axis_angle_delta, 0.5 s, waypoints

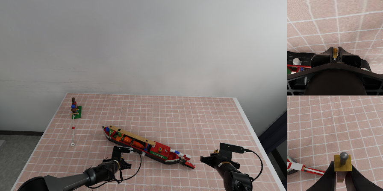R 254 -340 213, 67 -11 -74, -16 -99 0, 10. L 280 103 49, 50 -7 -87, 14 99 0, 10. Camera -43 -37 890, 70 2 -71, 3 -100 0

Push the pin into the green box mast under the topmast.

right position: 5.4 3.5 4.5; rotation: -0.04 -0.29 0.95 10.6; gripper: 0.0
left position: 1.4 5.5 0.4; rotation: -0.18 0.97 0.17 19.7; gripper: 0.0
